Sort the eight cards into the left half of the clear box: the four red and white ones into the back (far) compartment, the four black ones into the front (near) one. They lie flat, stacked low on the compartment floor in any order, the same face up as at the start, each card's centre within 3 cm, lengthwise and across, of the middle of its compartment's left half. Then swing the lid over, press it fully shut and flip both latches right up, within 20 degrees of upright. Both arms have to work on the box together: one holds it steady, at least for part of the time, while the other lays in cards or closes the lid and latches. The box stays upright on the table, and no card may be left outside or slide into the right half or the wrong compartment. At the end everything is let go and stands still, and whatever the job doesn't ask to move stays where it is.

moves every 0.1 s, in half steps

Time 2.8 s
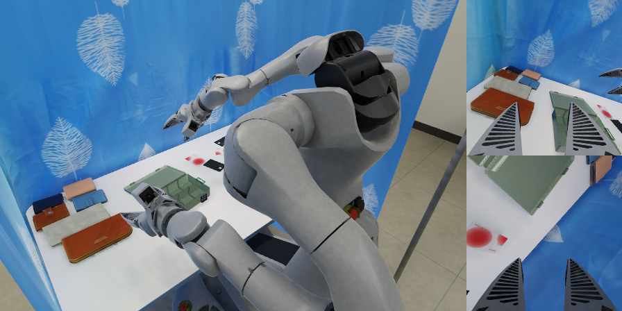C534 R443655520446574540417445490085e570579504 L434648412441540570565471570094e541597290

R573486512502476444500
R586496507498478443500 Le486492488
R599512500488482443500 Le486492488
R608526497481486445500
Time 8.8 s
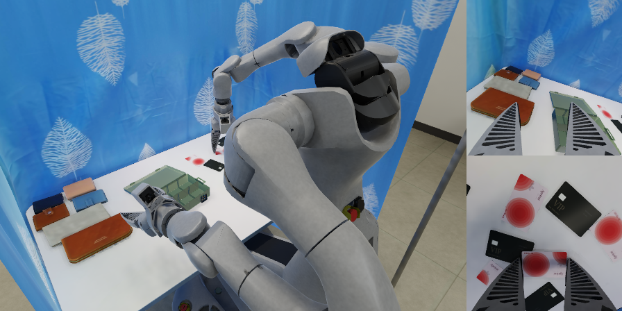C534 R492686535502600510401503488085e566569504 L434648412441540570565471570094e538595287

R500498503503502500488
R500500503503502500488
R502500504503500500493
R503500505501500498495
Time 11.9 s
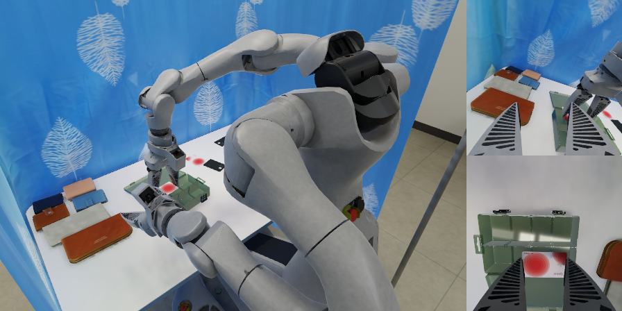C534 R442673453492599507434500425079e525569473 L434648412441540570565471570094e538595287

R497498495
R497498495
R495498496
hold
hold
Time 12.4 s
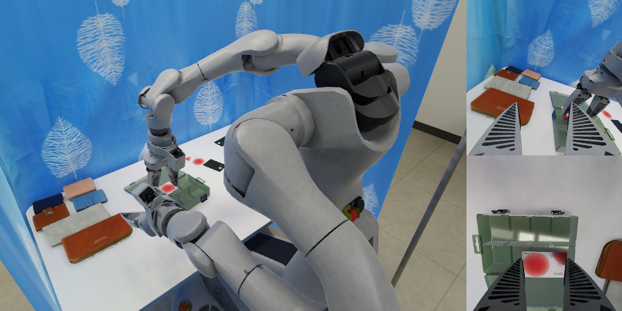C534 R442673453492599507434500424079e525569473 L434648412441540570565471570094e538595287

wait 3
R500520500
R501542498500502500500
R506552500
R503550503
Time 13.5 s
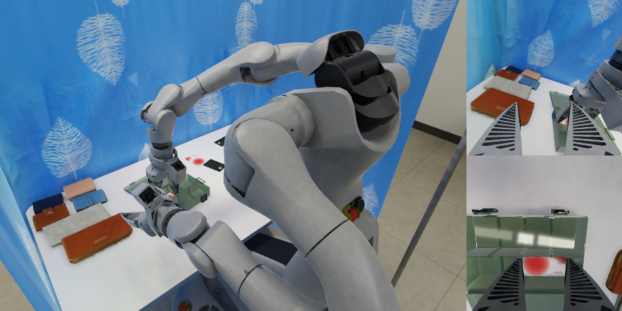C534 R441685452492599507434500425085e525576471 L434648412441540570565471570094e538595287

R503504503
R503502503
R502502504
hold
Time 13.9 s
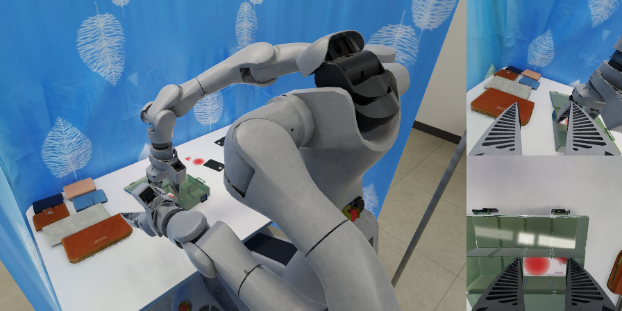C534 R442685452492599507434500425088e525576471 L434648412441540570565471570094e538595287

R502474501
R501444498
R498424506
R498424514
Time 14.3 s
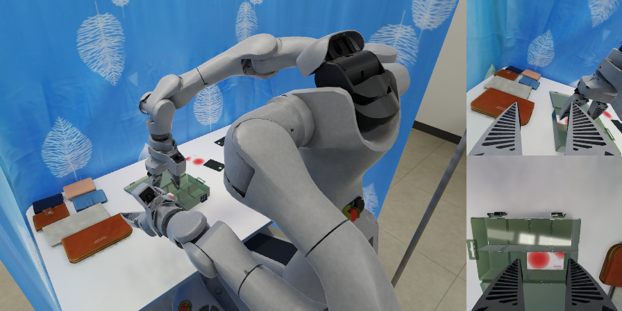C534 R443676452493599507434501425088e526570473 L434648412441540570565471570094e538595287

R509448539
R519472558
R537490586502500504500
R548498611
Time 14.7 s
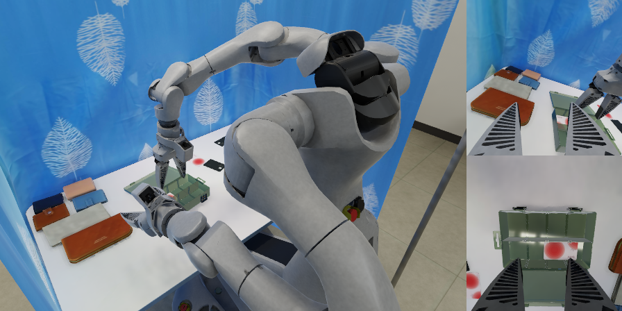C534 R447671461492599507434500425088e530565481 L434648412441540570565471570094e538595287

R553498626
R555500627503502503500
R556500626
R557498624503502503500
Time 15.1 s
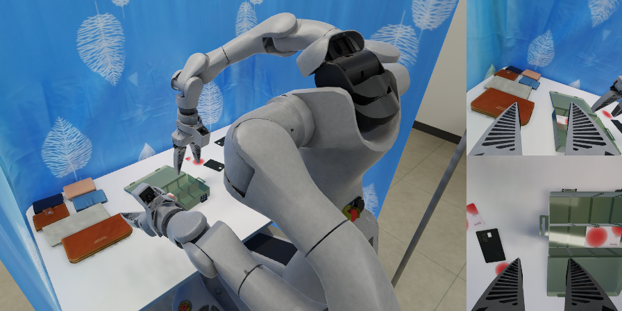C534 R459672489490599510433500426088e545561494 L434648412441540570565471570094e538595287

R557498624
R557500624502500504500e569510540
R557500624e567518536
R561506620500502503500
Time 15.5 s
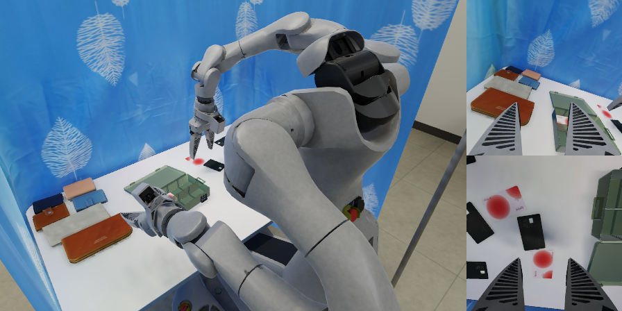C534 R470673514488599511433500425088e556562501 L434648412441540570565471570094e538595287

R561506620503502503500
R561506623
R561506623502502501500
R563506621
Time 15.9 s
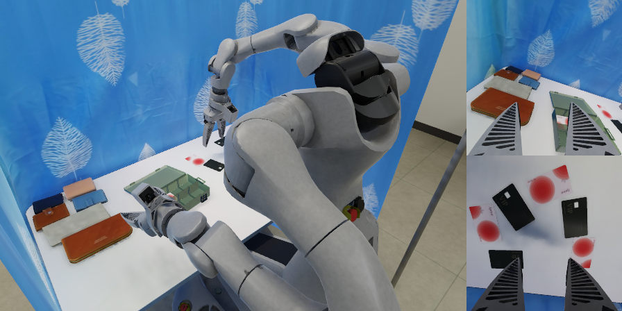C534 R479673535486598513433500426088e563564504 L434648412441540570565471570094e538595287

R560508608502502501500e516528503
R556508597e507530501
R543508567
R528504545499502502500
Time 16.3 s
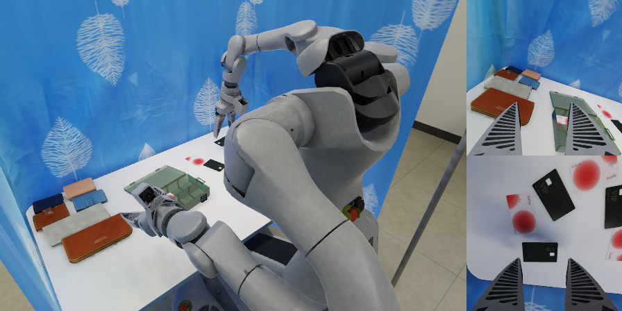C534 R490675556485598514432500426088e564569504 L434648412441540570565471570094e538595287

R511502517
R508502506
R504502501
R504502501
R504500501
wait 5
R502520501
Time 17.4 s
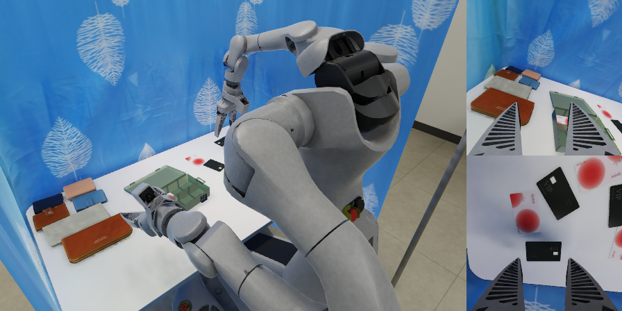C534 R491675557484598514432500426088e564570504 L434648412441540570565471570094e538595287

R503540503
R499544502
R496536502
R494524500
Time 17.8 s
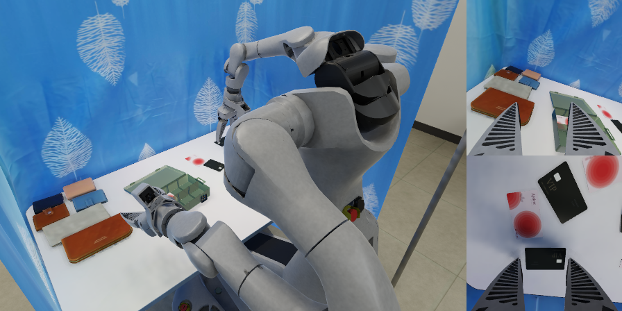C534 R492682557485598514432500426088e563573503 L434648412441540570565471570094e538595287

R494516500
R496510502
R496508502
R496508502
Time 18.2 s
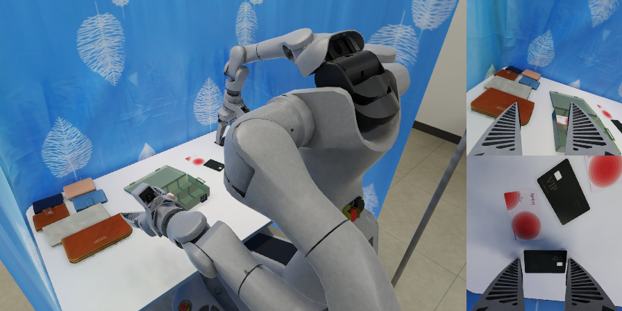C534 R492684557485598514432500426088e563575503 L434648412441540570565471570094e538595287

R496510502
R493508502
R493506502
R493506502
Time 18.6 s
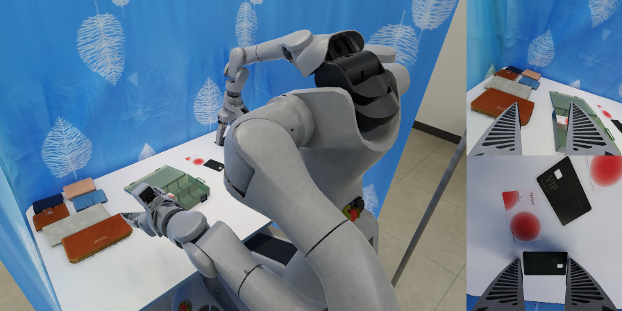C534 R492686557485598514432500426088e562575502 L434648412441540570565471570094e538595287

R496506502
R496504502
R495504503
R496504502
R496504502
R496504502
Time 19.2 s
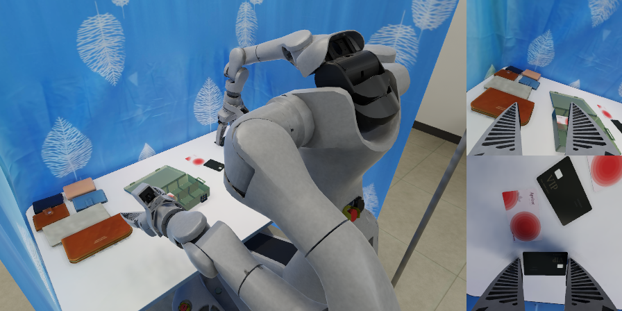C534 R492686557485598514432500426088e562576502 L434648412441540570565471570094e538595287

R495504503
R495504503
R496504502
R496504502
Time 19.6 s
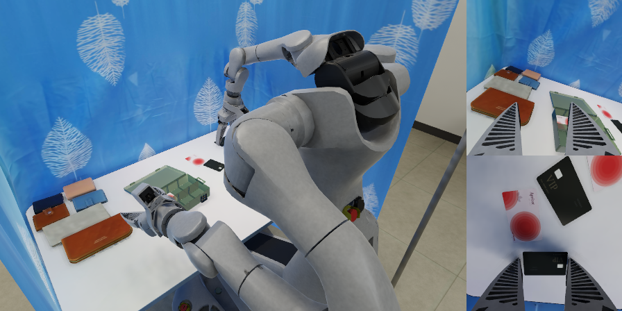C534 R492686557485598514432500426088e562576502 L434648412441540570565471570094e538595287

R496504502
R495504503
R495504503
R496504502
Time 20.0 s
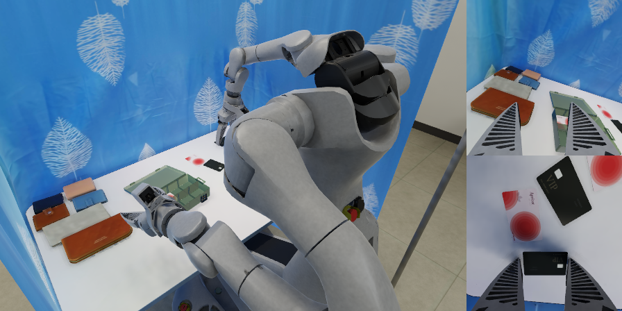C534 R492686557485598514432500426088e562576502 L434648412441540570565471570094e538595287

R496504502
R496502502
R499498502
R499498502502502501486
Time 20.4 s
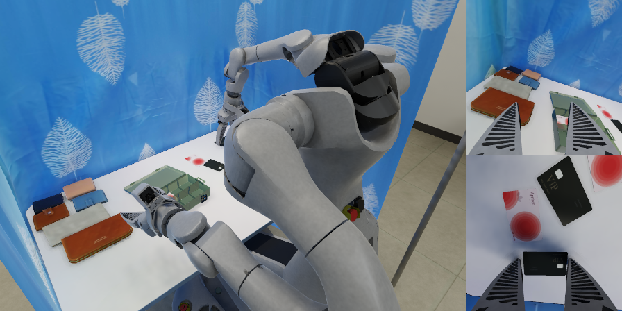C534 R492686557485598514432500426085e563575502 L434648412441540570565471570094e538595287

R499500502500502500486
R497500500500500500492
R497500497500500500495
R498500499500500500495
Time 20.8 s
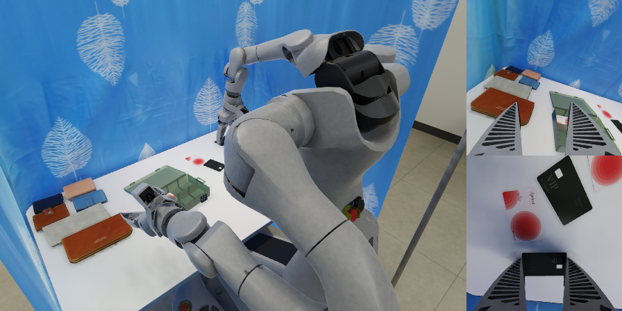C534 R492686557485598514432501427079e563575502 L434648412441540570565471570094e538595287

R498500499500500500495
R498500499500500500505
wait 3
R495476490
R493450481
R479430456
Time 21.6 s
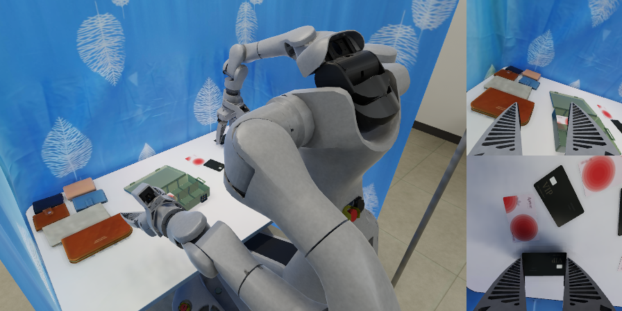C534 R491681553486598514432501427079e565572504 L434648412441540570565471570094e538595287

R473424436
R461446410
R454470393
R451488378
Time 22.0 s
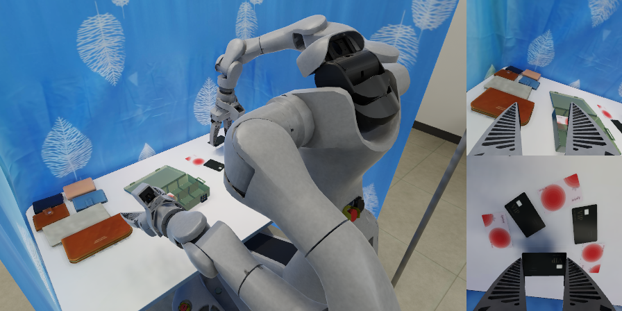C534 R486673537487598514432501426079e570566506 L434648412441540570565471570094e538595287

R450490376e503506500
R451492375e491514498
R458504370
R455504368
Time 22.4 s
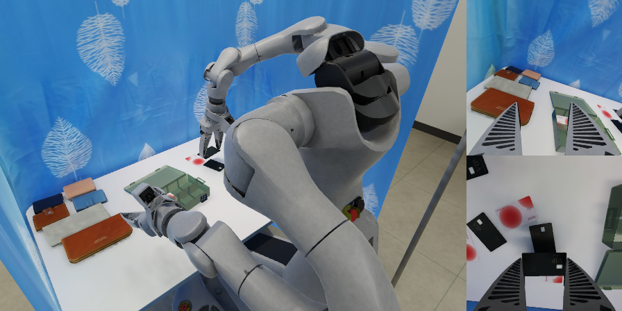C534 R476672509486598515432501427079e567567505 L434648412441540570565471570094e538595287

R451500366
R452500365
R453502363
R455502365
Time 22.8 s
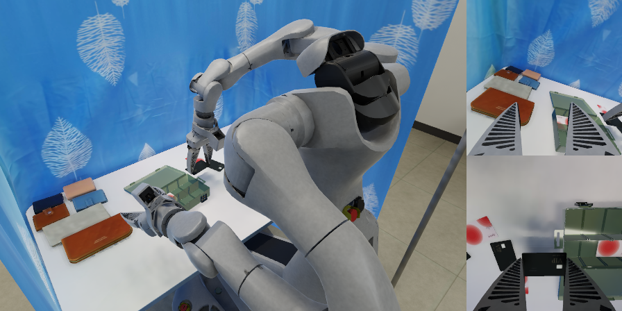C534 R468672487486598515432501427079e558568501 L434648412441540570565471570094e538595287

R454502362
R454500362e418486452
R454502362e416480442
R453494382
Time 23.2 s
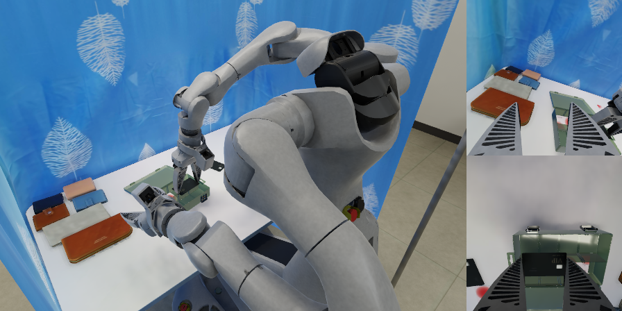C534 R459673457486598514432501427079e541568491 L434648412441540570565471570094e538595287

R457496390
R469498416
R479500441e463474461
R490500471e480468478
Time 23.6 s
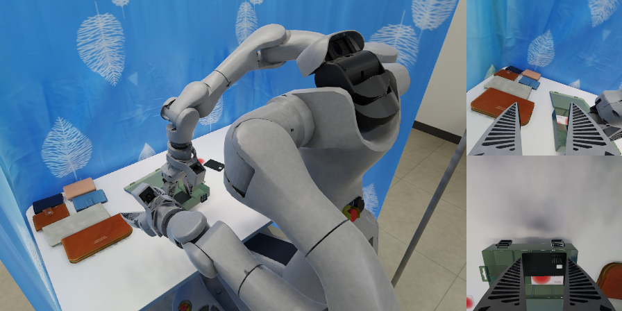C534 R455674442486598514432501426079e532567482 L434648412441540570565471570094e538595287

R487490497
R493494505
R495498503
R496498502
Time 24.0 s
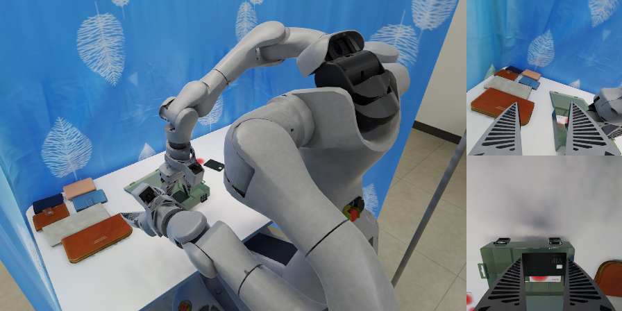C534 R454673441485598514433501426079e531565481 L434648412441540570565471570094e538595287

hold
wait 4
R502522501
R502542501
R500550500
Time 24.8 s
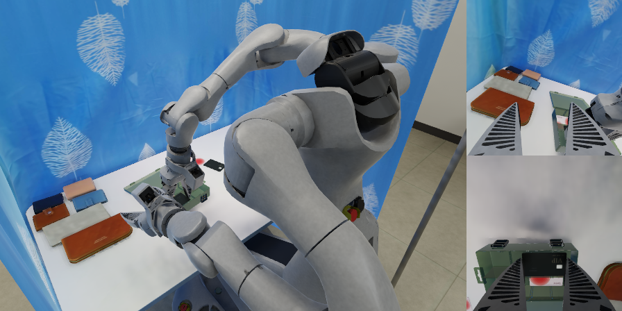C534 R454678442485598515432501427079e530567480 L434648412441540570565471570094e538595287

R500548497e493510489
R500538497e492500491
R497522497
R496510499499502502514
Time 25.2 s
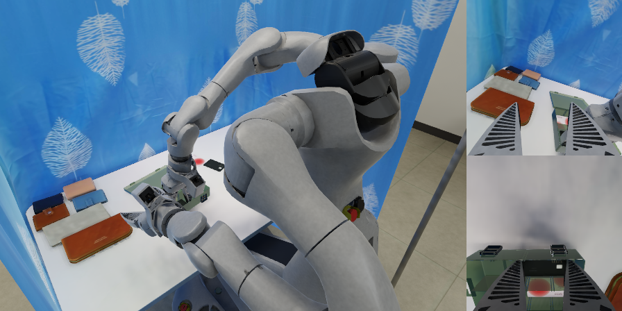C534 R454684442485598514432500427081e529568479 L434648412441540570565471570094e538595287

R500504497500502500508
hold
hold
hold
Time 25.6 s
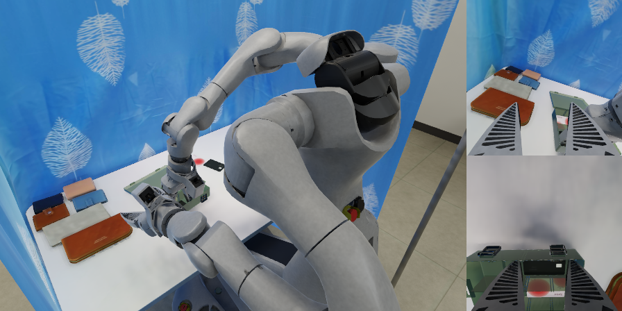C534 R454684442485598515432501427087e529568479 L434648412441540570565471570094e538595287

hold
R501480498
R500456500
R496422502
R497404503
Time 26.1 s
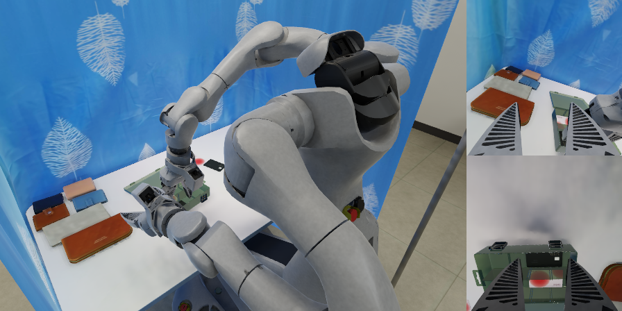C534 R454675441486598514431501428087e530563480 L434648412441540570565471570094e538595287

R499400504e509420508
R499404504e510416503
R493420505
R493438505
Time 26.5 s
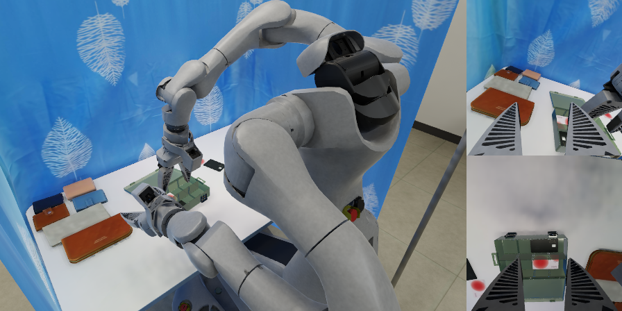C534 R454658442486598515431501428087e531551480 L434648412441540570565471570094e538595287

R500468503
R500486500e504474498
R501496498e503480497
hold
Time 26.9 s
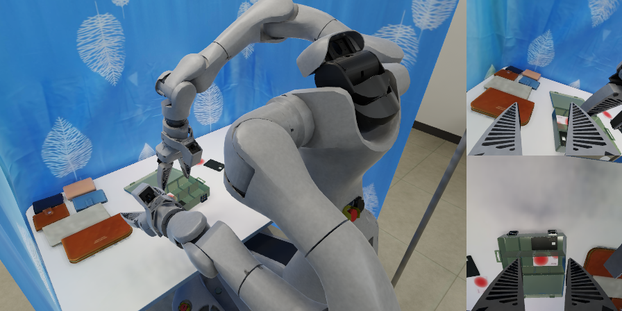C534 R454656442485598515431500428087e531547480 L434648412441540570565471570094e538595287

hold
hold
R496502515500496503500e506494505
R486506551505492507500e519486518
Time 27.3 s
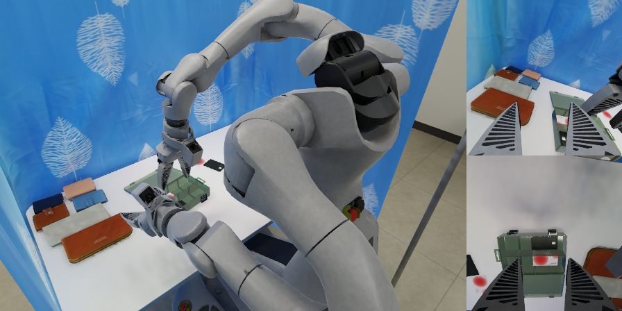C534 R454656442485598514432500427087e532547480 L434648412441540570565471571094e538595287

R479510603511486512500e534476531
R486514643512480513500e552466544
R513516668511478509500e570458551
R547518676507476504500e582452551
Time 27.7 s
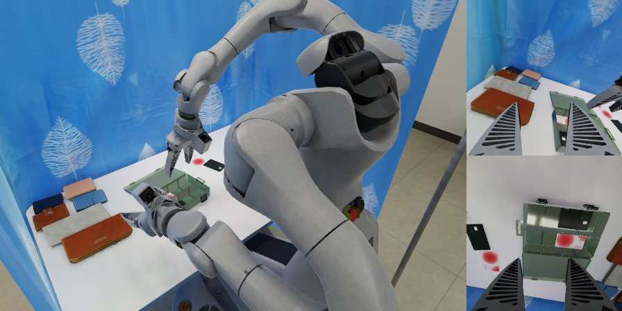C534 R454661473475595519444502417087e543540489 L434648412441540570565471571094e538595287

R591520671504476495500e593450548
R632520654499478489500e600452543
R662520624492482485500e602458534
R677518592487490481500e597464525
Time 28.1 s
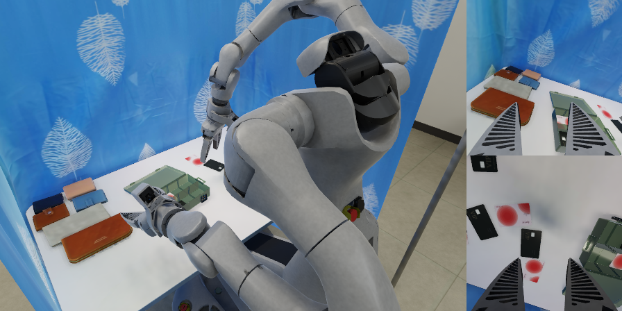C534 R482668502481597513456504410087e562532497 L434648412441540570565471571094e538595287

R667512560484494481500e584472516
R635506533484496484500e565482510
R585502514489500491500e540490505
R535498506e517494501
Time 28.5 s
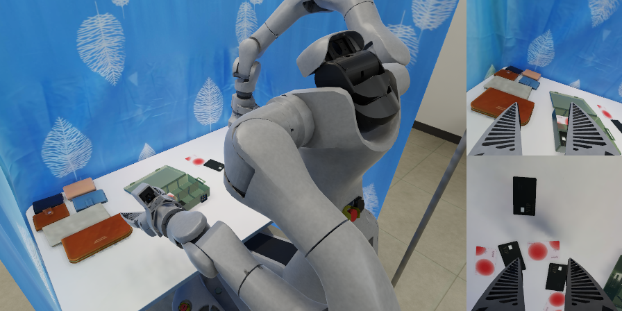C534 R505670508490599504458500409087e573529499 L434648412441540570565471571094e538595287

R507498501
hold
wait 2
R500520500501496498500
R497538503500494500500
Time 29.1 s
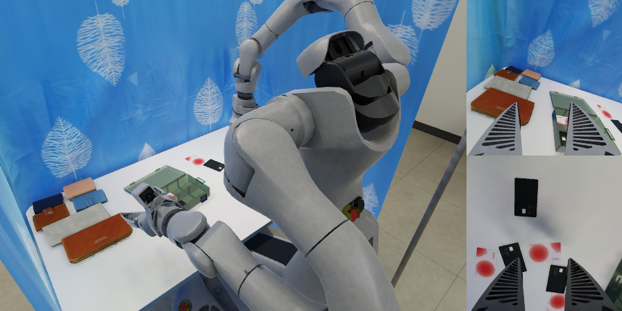C534 R506670508491599505459500409087e573529499 L434648412441540570565471571094e538595287

R492554501500494500500
R492556501500494500500
R493550499e493544515
R493540499e500540513
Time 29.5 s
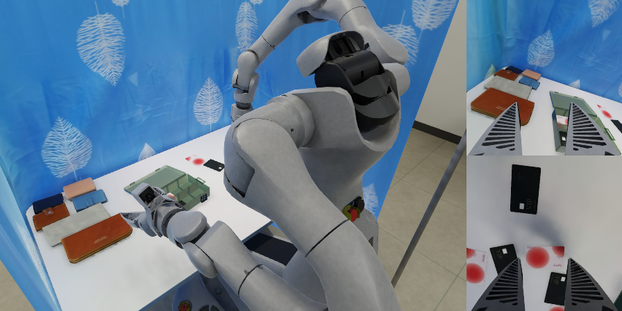C534 R505681509491599504463501407087e570536501 L434648412441540570565471571094e538595287

R498532499
R498524499
R494514500
R493510502
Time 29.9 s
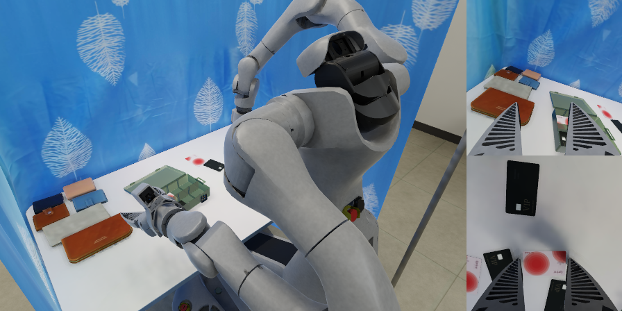C534 R505685508491600504463500407087e570540502 L434648412441540570565471571094e538595287

R493508502
R493508502
R493506502
R493506502
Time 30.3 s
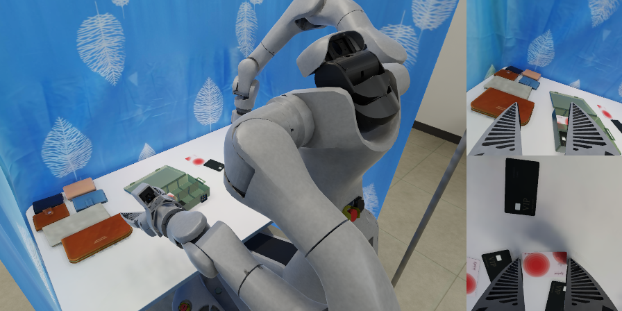C534 R505686508491600504462500407087e570541503 L434648412441540570565471571094e538595287

R493504502e505510504
R493504502e506510505
R494504500
R493504502
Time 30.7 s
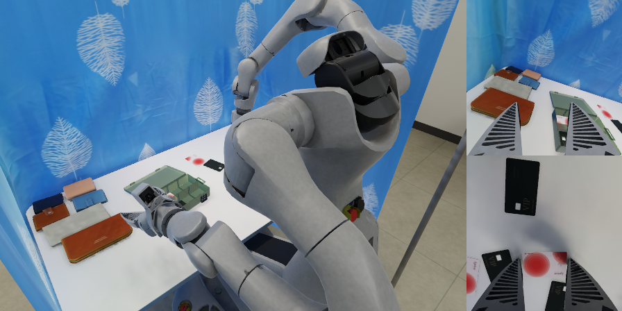C534 R505686508491600504463500407087e570542503 L434648412441540570565471571094e538595287

R493504502
R493504502
R493504502
R493504502
R493504502
R493504502
R493504502
R493504502
R493504502
R496500502
R497498500
R497498500500500503486
R497500500502500501486
R496500502502500501494
